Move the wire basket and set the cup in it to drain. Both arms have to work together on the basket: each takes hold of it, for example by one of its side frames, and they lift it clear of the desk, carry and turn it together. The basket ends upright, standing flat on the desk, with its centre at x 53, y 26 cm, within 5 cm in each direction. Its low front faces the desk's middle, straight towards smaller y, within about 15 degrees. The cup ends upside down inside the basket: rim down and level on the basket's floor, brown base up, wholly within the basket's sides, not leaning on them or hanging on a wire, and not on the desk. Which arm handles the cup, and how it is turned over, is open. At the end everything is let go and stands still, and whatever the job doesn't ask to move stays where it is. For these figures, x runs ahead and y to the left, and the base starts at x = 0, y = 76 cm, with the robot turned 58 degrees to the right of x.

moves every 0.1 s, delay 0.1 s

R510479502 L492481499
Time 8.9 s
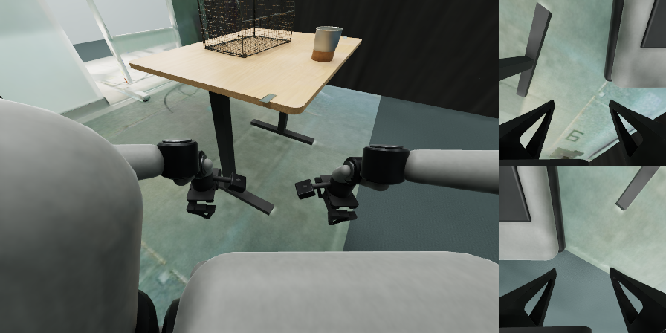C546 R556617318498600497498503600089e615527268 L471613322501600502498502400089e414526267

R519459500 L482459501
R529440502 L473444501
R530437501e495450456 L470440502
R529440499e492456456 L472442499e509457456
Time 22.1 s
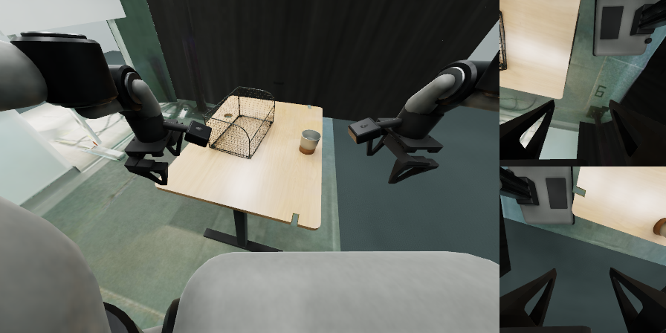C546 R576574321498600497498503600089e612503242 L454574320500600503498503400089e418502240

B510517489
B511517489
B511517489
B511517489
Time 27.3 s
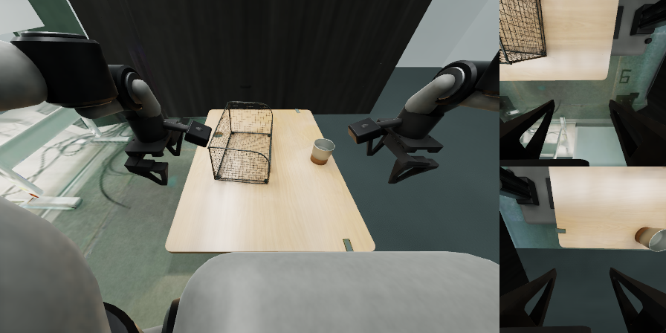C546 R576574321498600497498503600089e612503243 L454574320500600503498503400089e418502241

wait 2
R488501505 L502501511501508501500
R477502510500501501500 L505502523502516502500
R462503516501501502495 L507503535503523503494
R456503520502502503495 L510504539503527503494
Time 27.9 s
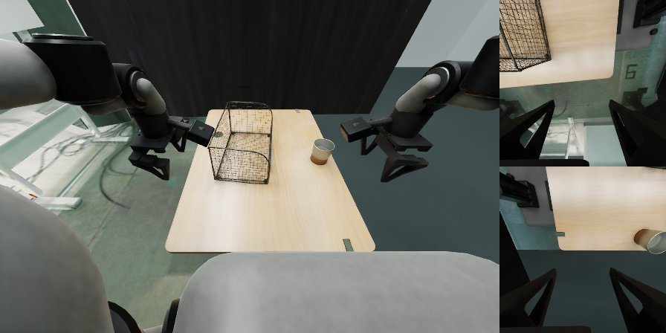C546 R571575323498600496501504600088e612504248 L455575326499600505484505401088e417504245

R451504524503501503492 L511505542503530504493
R451504527503501502495e484505551 L512506543503531504500
R451504527503502502493e479504551 L513506544503531504493
R451501527505502502495 L513506545503531504495e508516543
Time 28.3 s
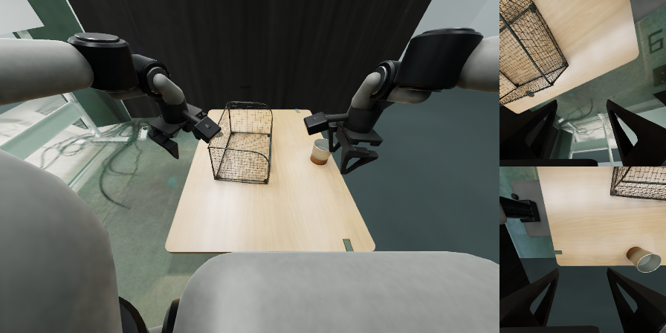C546 R552577330494600495504505600079e609508267 L459576343497599511445508417080e417509259

R449501527505502502493 L513506545503531504493e511517544
R451502528504502502495 L514503546504531504500
R451505526503502502493 L516502547504532503494
R450505525503502503500 L516507545503532503500
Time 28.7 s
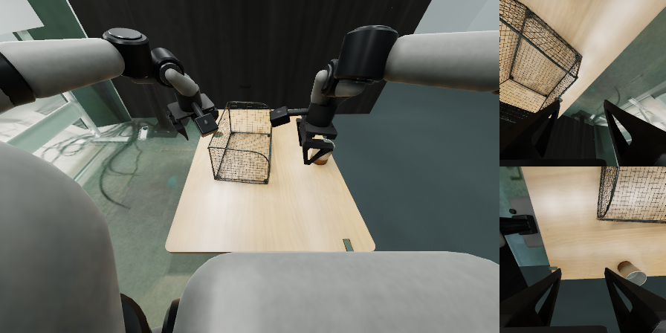C546 R534578338492600497507503600071e599513285 L463577361497598517414507449071e421516276

R451504525503503503494 L516509542503530503493
R453504524503503502500 L518507541503530503495
R459503522504502502495 L517505536502526502495
R463501520504501502500 L517506532502523501500
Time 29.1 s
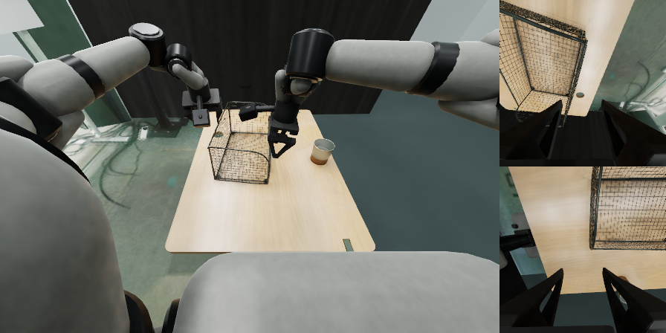C546 R515581346488599497510504599064e586519298 L466579379500597523401502489063e432526294

R472500517504502501500e474500512 L515506524501518501500
R480500517504503500500e478497508 L514506517500514501500
R489498511503501500500 L512504508500509500500
R496497507503500500500 L510503502499504499500
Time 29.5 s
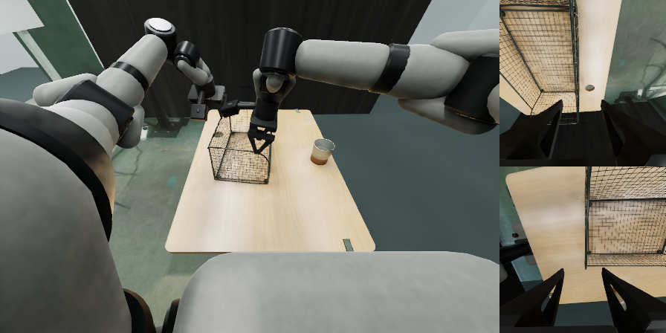C546 R505581350485599498512504599063e577521303 L469580389503597525401500511062e446532305

R501498506503500499500 L503502499
R502498507504501499500
R502498506503501499500
R502498506503501499500
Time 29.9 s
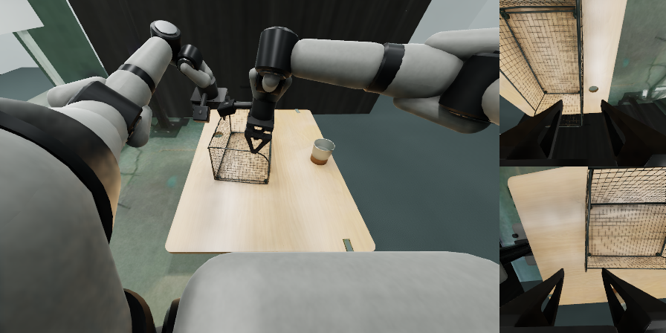C546 R503581351485599499512503599063e575521304 L470582388504597524401501513062e448533306

R501499504
R501499504
R501499502 L500498500
L500498500
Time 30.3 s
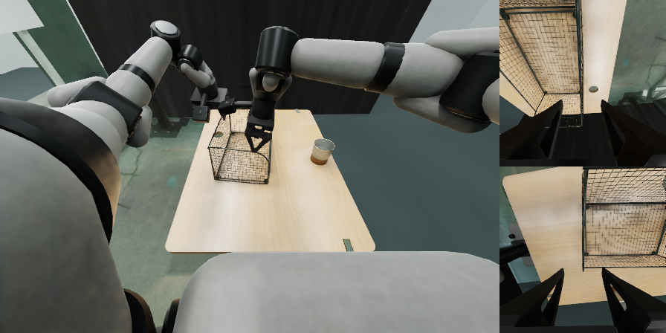C546 R504581352485599501512501599063e575521304 L470582388504597524401501513062e448533306

hold
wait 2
R500511500 L501510502
R500523500 L502522505500499500500
R499531498500499500488 L504528506500499499489
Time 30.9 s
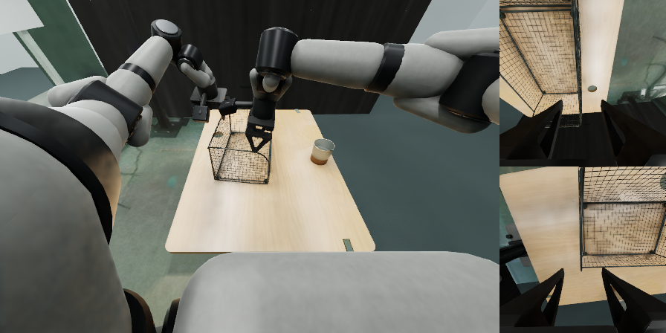C546 R504582353486599503513499599063e575522304 L469582389503597525401500512062e448534306

R496531497499499501488 L506534503499500499489
R495522499499499501484 L506525503499500499485
R495517499500499501491e496506502 L505518503500501499491e504506501
R497512500500499500491 L505511502500501499491
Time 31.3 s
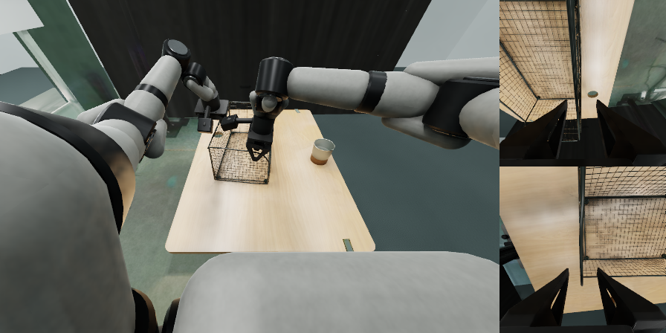C546 R504593353486599502513499599044e576528305 L470593391503597524401501511044e450542307

R497508498 L501507502
R497501500500500501460 L499501503501499500460
R497499500500500501461 L501500502501499499461
R498499500500500501476 L502500501500500499476
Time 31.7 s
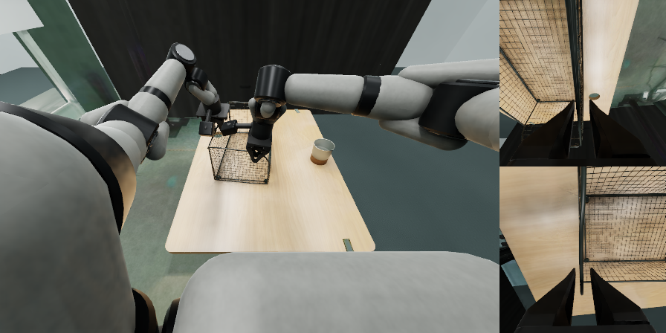C546 R504596352487599502512500599014e575529306 L470596391503597524401500512014e451542308

R499500499499500501496 L502499501
Le499495499
Le498496499
R499500498
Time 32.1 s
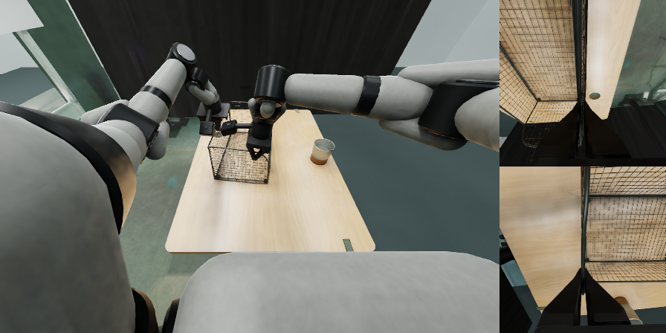C546 R503596352486599502512500599004e575529306 L471596392503597524401501512004e451542308

hold
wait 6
R500489498499499500496 L501488499
R501478498 L501476498500498500496
R512471495499490500496 L501470485501490500496
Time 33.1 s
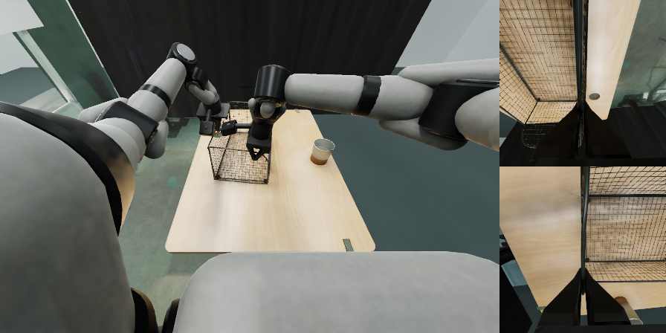C546 R503595352486599501512501599004e576527305 L470595391503597522401501511004e449539306

R523466496501482500496 L503464476503483499496
R530472489501477501496 L502470457502476500496e447447453
R530479481500476501496 L497478442500473501496e449447446
R528487480500474500496 L498485439500473500496e459458448
